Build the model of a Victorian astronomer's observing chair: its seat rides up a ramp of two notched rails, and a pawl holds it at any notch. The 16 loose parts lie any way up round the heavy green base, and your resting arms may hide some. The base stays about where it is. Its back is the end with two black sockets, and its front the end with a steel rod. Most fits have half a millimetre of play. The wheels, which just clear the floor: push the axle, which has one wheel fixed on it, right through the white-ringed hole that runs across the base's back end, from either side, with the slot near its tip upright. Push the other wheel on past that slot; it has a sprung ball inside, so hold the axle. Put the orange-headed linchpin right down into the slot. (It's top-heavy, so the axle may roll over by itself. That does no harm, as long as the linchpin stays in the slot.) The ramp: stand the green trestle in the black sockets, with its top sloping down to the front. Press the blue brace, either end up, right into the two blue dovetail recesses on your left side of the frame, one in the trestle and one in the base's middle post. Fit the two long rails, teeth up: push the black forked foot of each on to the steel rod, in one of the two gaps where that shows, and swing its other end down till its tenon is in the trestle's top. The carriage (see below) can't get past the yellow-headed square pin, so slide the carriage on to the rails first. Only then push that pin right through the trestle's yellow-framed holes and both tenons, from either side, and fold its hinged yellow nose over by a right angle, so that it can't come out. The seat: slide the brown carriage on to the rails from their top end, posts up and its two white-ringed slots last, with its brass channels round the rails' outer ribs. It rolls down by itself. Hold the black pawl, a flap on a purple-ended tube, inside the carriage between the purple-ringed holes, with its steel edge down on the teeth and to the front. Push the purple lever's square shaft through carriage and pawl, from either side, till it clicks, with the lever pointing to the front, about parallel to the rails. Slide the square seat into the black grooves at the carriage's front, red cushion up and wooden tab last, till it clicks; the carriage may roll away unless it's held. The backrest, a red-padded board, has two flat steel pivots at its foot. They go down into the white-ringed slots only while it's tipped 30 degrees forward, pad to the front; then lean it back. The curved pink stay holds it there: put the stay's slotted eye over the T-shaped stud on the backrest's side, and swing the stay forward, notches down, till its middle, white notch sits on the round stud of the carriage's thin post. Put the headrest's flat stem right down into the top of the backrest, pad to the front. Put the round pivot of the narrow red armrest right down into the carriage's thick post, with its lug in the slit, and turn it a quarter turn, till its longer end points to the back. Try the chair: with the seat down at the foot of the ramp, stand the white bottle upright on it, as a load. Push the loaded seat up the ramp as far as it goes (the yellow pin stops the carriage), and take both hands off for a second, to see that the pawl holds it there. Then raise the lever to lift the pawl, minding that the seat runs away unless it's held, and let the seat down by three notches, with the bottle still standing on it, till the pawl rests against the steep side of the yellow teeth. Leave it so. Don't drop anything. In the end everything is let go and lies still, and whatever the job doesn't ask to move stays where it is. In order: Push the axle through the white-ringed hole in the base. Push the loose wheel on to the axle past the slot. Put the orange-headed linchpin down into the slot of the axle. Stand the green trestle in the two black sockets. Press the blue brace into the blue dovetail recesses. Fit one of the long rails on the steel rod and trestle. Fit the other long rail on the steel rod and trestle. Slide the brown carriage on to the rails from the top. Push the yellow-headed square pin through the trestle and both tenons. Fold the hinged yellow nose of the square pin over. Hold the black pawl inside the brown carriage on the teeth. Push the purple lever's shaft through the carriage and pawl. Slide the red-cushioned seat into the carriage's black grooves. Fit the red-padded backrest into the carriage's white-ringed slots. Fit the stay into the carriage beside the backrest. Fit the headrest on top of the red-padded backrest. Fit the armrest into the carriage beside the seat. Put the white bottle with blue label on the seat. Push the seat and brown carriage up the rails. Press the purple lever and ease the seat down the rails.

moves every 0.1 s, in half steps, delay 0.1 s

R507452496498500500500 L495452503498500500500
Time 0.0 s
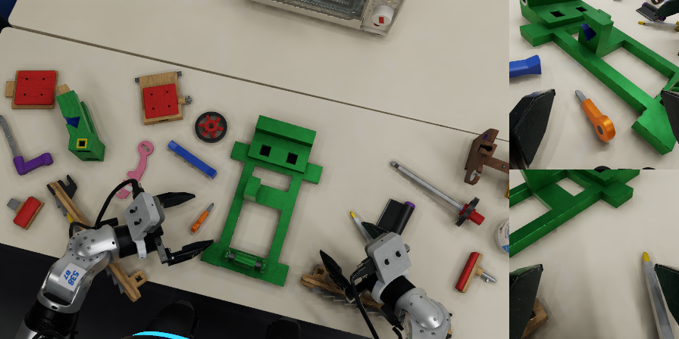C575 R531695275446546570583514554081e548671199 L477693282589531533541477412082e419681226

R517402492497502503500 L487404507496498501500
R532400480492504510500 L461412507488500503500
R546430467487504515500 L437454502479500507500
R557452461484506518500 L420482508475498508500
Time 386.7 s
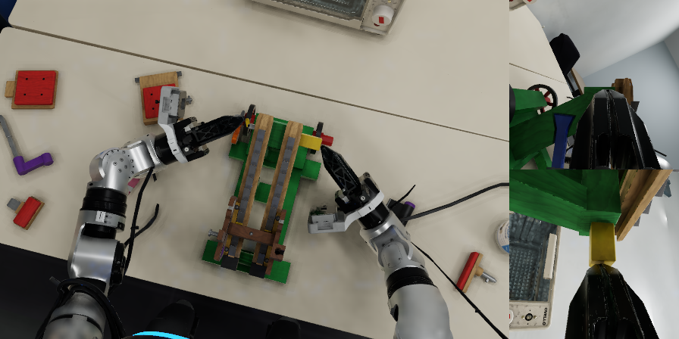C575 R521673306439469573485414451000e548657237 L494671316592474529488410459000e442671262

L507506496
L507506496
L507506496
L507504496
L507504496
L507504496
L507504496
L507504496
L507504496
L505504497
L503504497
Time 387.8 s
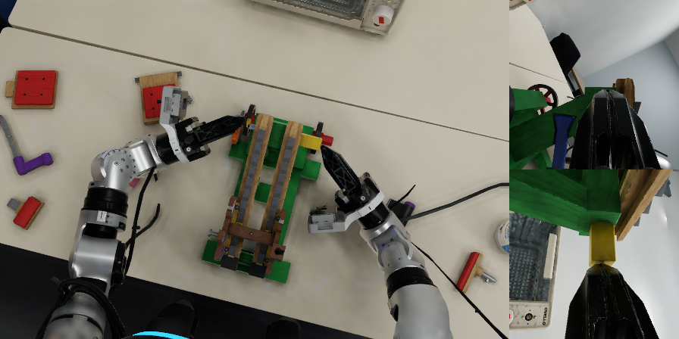C575 R521673306439469573485414451000e548657237 L495671316592475529489410459000e442671262

L503504497
L502502498
L502504498
L502504498
L502502498
L502502498
L502502498
L502504498
L502502498
L502502498
L502504498
hold
R530506504496508499500 L471504498502498500500
R559512505491518498500 L442504497504496499500
R567514505491522496500 L436502498503496497500
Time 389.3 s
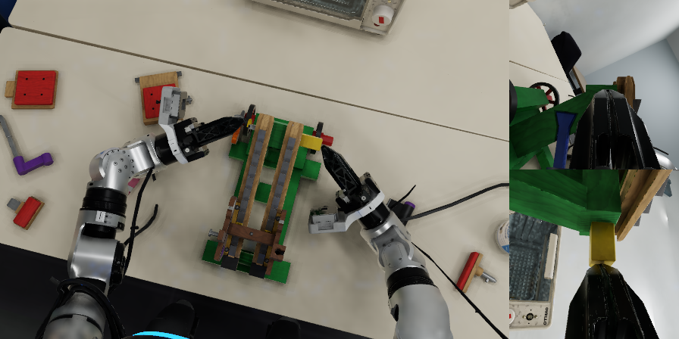C575 R524673306440470575484413453000e549657237 L491672315593476529490410458000e440672262

R571516515487528495500 L432496499505494497500
R567516524483530496500 L424494499508490498500
R559514524483528498500 L430498497506490501500
R559512526484528500540 L429486495510490500540
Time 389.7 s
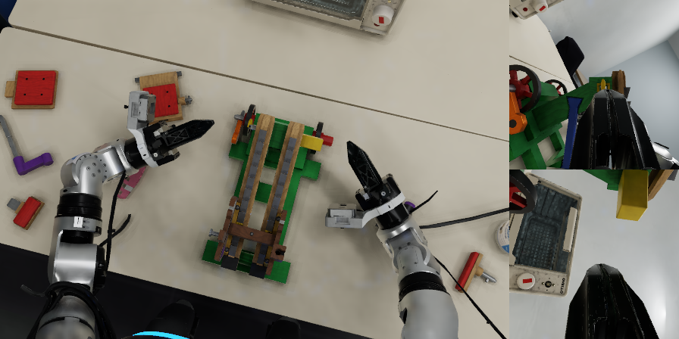C575 R534676309452479585476410464000e550656236 L479673315592476532492411455000e433672259

R564510529482530500540 L423478495512488499540
R557508526484528500540 L431478495512488499540
R556506522482528500540 L432474491515488501540
R563508523480530500538 L426472488515488503537
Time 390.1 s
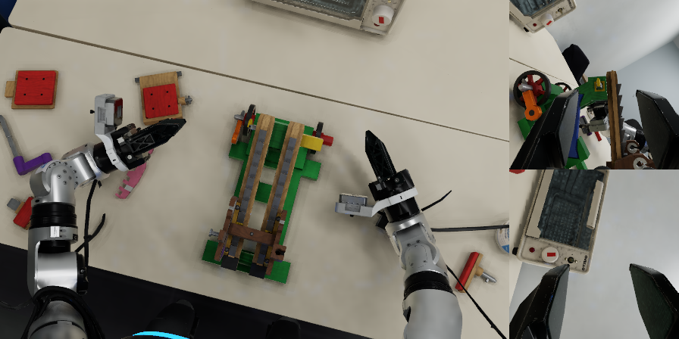C575 R542678314465489593471407478059e550655236 L468671314590476535497414450060e427672256

R553504519484526502522 L430472489513490503521
R553506517482526504507 L433468484515490505506
R561508515479528505500 L429466477516490509500
R556506512482526504500 L436468480516492509500
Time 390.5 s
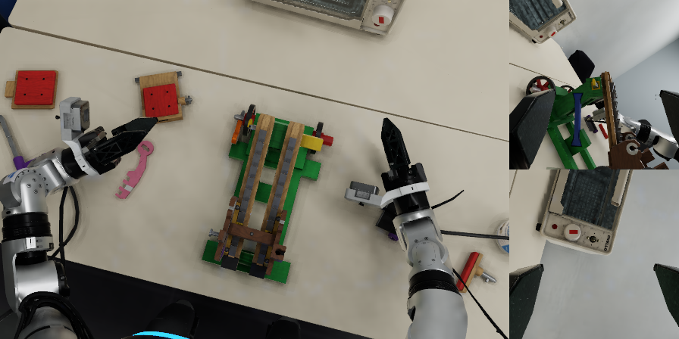C575 R550679317480500598471405494081e551654236 L457668311590479538505418444081e420670252

R555508508481526506500 L441460474519494512500
R563510506477528509500 L437460467520494516500
R554504504481522508500 L448464471518494514500
R553508500477522509500 L456458467518496516500
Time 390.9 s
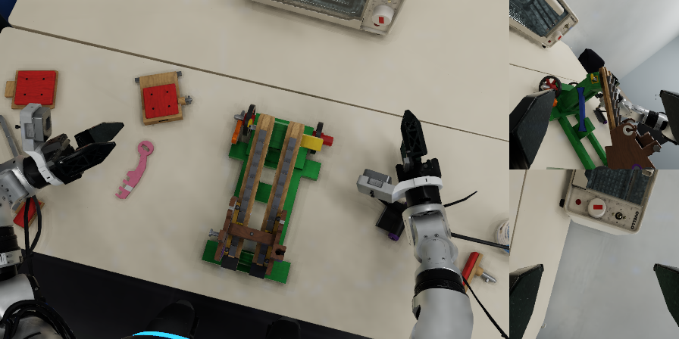C575 R558681319492511599476403509081e552652236 L447663306591484539514424436081e413667246

R560512495474526512500 L454456461519498520500
R564514492471530515500 L457452454521500528500
R559514489469530519500 L465452455521502528500
R553514482468526520500 L475456452519504529500
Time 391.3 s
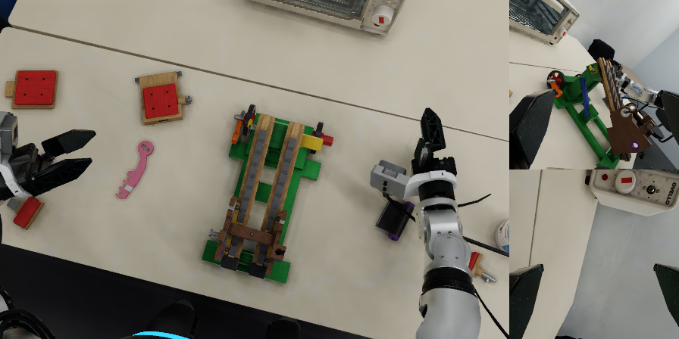C575 R566684319505528596486405529081e552650236 L441657299593496537525434430081e407662241

R549516479466524522500 L481458453517506529500
R539518473466522524500 L490462455515508529500
R536518469467522526500 L495464458513510532500
R533518464467520526500 L499472459511510532500
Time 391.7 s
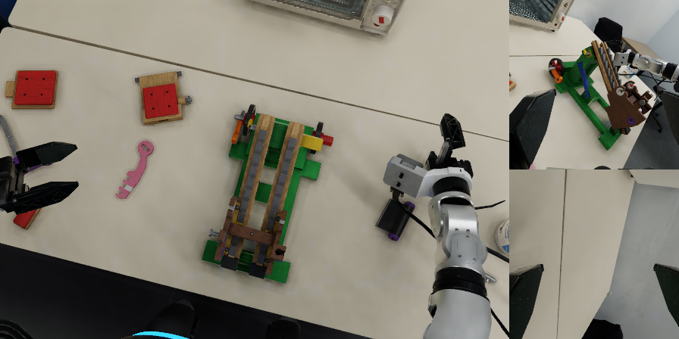C575 R573688314512549586504413549081e553647235 L440652290594511531531444423081e404656236

R527518463467518526500 L501478461511510532500
R523516458469518527500 L500482473509506523500
R520516454469518527500 L497486486506504517500
R514516452468516530500 L495490495504500507500
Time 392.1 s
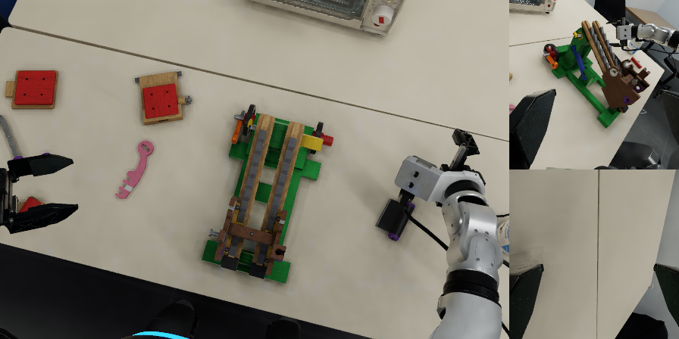C575 R576691308510567573522427564081e554646234 L441649285594523526534452419081e402652234

R505516452468514530500 L494494499
R501510451470512531500 L492496502
R499506449470512531500 L490496502
R489502449471508533500 L490496502
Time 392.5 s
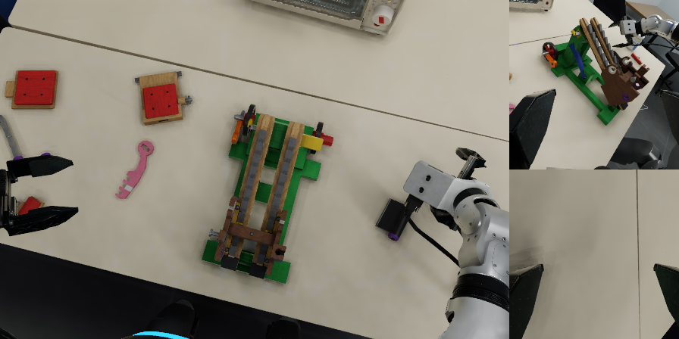C575 R574694300500581558538446575081e555644233 L441649284594524525534453418081e402651234

R486500448471506535500 L492496502
R480494447471504535500 L493496504
R478490448473502537500 L493496504
R474484450477500534500 L491498504
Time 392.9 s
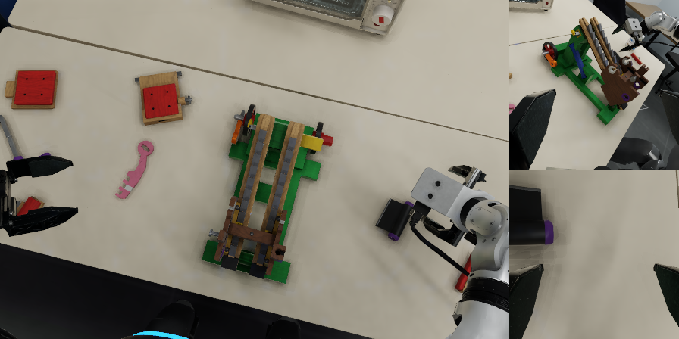C575 R569694291482589543548470582081e556643232 L441649284594524525534453418081e402651234

R476484456480500531500 L491498504
R481486463483500524500 L491498504
R483488471486498522500 L493496504
R490488476489500517500 L493496504
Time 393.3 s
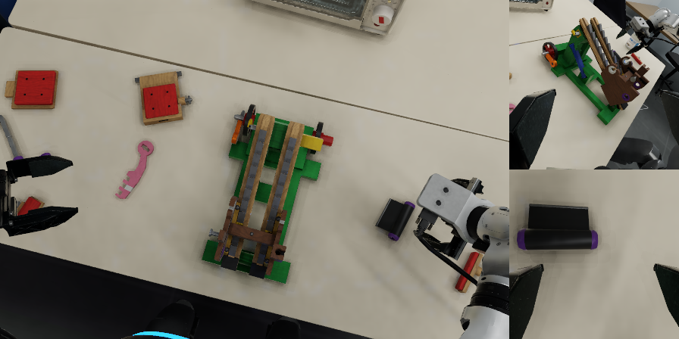C575 R564691285467588532550487586081e556642231 L441649284594524525534453418081e402651234

R496488480492500512500 L491498504
R496490482494500512500 L491498504
R496490482494500510500 L491496504e496486491
R498488482496502509500 L492496502e496486491
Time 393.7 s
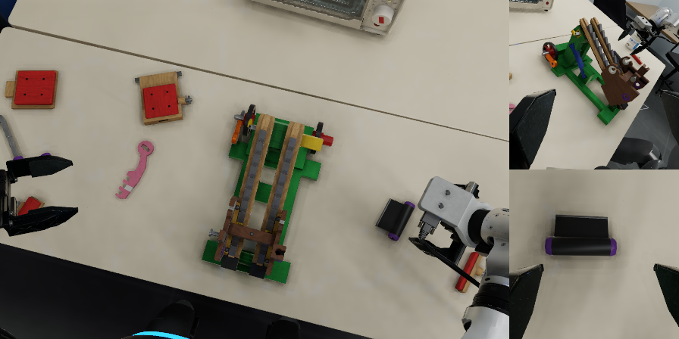C575 R562689283460587529549494587081e556642231 L441650284593525525535453419081e402651234

R498490482494500510500 L493492504
R497496486495500507500 L495488503
R502500491 L493492504
R505500495 L493492504
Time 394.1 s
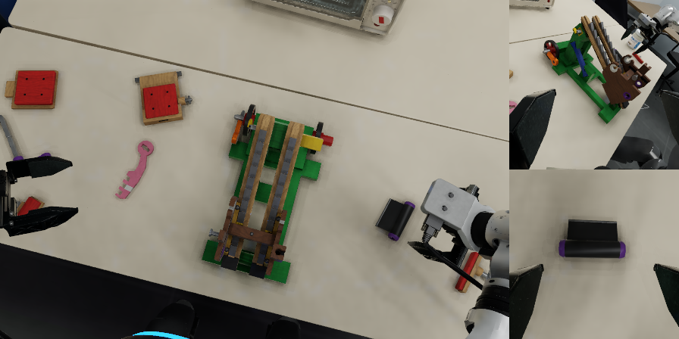C575 R561688281456586527549498587081e556641231 L441650284593525525535453419081e401650233

R507500494 L493492504
R505500495 L493492504
R505500495 L493492504
R505500495 L496494501
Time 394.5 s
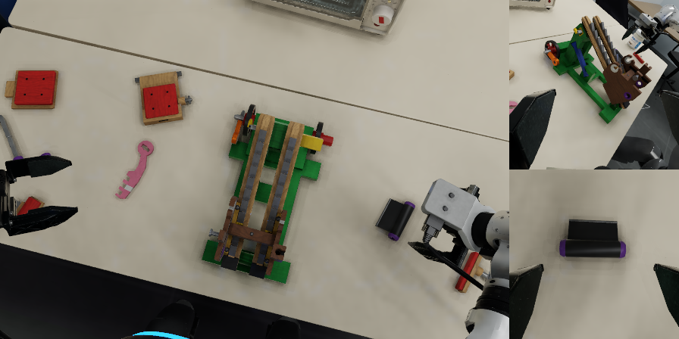C575 R561688281456586526549498587081e556641231 L441649285593525526535454419081e401650233

R505500495 L498496500
R505500495
R507500494
R507500494
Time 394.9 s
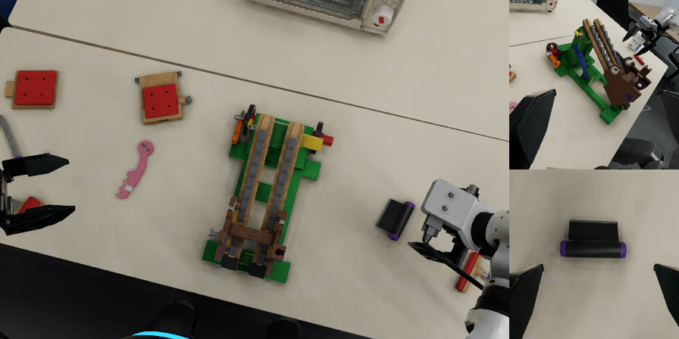C575 R561688281456586526548498587081e556641231 L440649285593524527535454419081e401650233

R507500494
R505500495
R505500495
R507500494
R507500494
R507500494
R505500495
R507500494
R507502494
R507500494
R505500495
R505502495
R507500494
R507500494
R505500495
R500522498500504502500
R496540499500506502500
R493546497500506502500
R496536499
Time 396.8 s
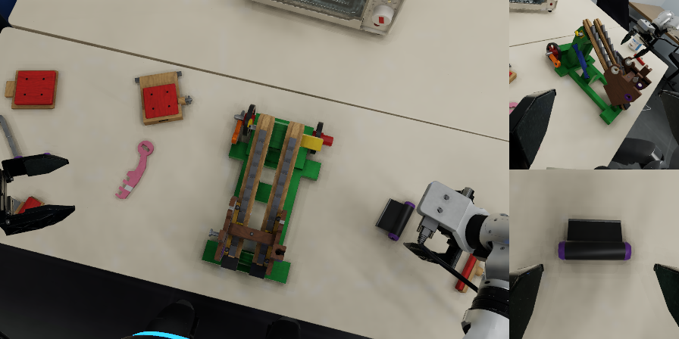C575 R560693281456585528550498586081e556643231 L440649285593525527535454419081e401649233

R494530501
R496526501
R502522498
R503520495
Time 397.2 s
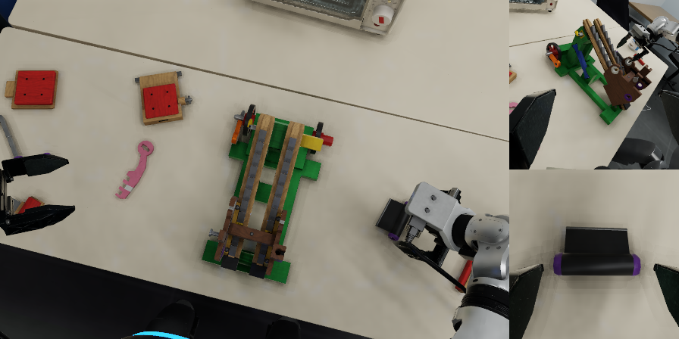C575 R557697282455585528550498587081e556646231 L440649285593525527535454419081e401649233

R503518495
R505520495
R503520495
R505518493
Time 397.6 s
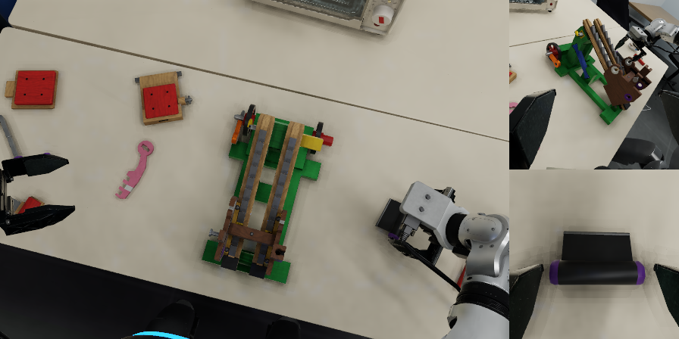C575 R556700283455584528550498587081e555647232 L440649285593525527536454419081e401649233

R506514492
R506510490
R508508490
R510506490
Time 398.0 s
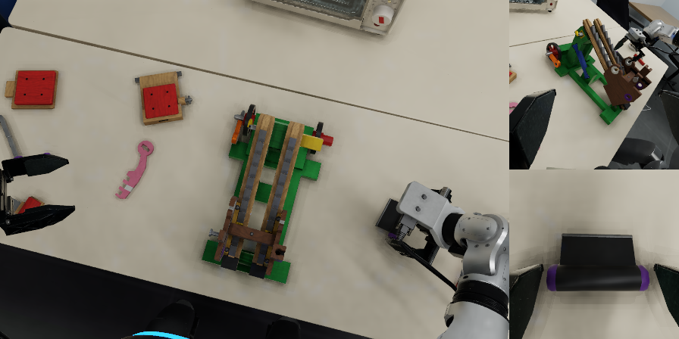C575 R556701283455585529550498587081e555648233 L440649285593525527536454419081e401649233

R510506492
R508506490
R510506490
R508504490
R510506490
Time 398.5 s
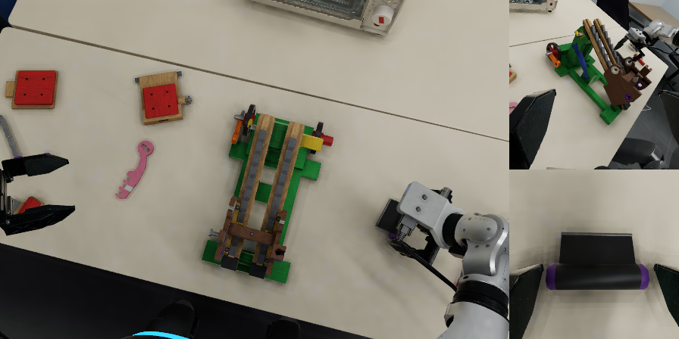C575 R556701283455585529550497587081e555648233 L440649285593525527536454419081e401649233

R510506490
R510504492
R508506490
R508506490
R508506490
R510504490
R510504490
R510506490
R510506492
R510506492
R508506492
R508504490
R506504490
R508504490
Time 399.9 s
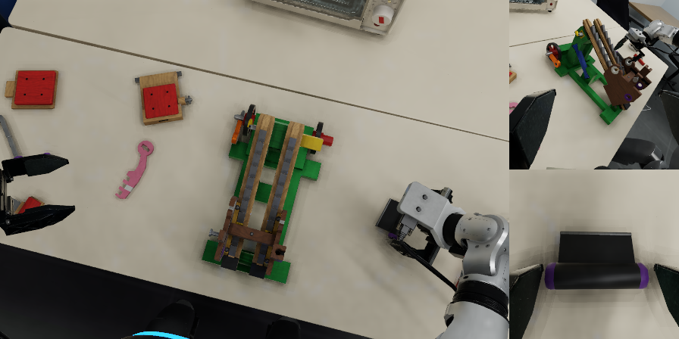C575 R556701283455585529550497586081e555648233 L440649285593525527536454419081e401649233

R510504490
R510504492
R508504490
R512506489
R513508487493502497500
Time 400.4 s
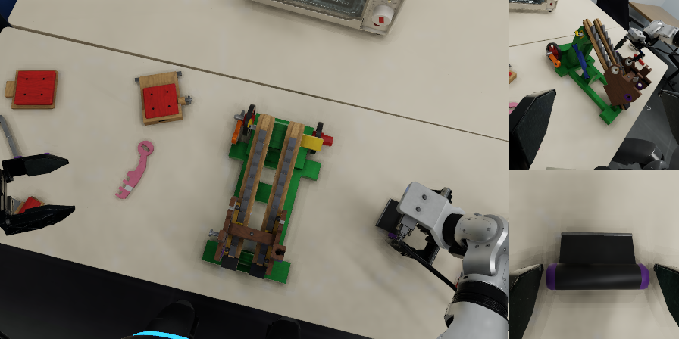C575 R556701283455585529550497586081e555648233 L440649285593525527536454419081e401649233

R511510487494502499500
R510508488496502499500
R508504492
R508504492
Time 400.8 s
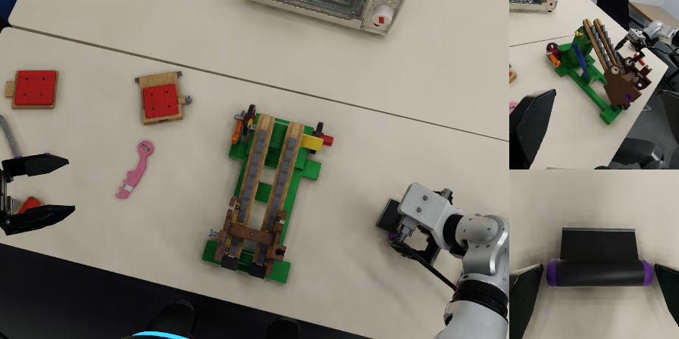C575 R557701283455585528550498586081e554648233 L440649285593525527536454419081e401649233

R508504492
R508504492
R508504490
R508504490
